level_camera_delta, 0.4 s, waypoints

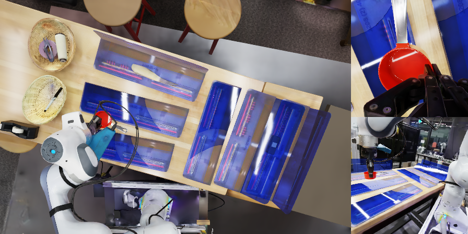R -329 979 -196, 5 100 1, -54 3 -84, 4. Camera 1101, 0 99 -16, 100 0 0

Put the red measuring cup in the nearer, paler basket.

R343490523498444503496
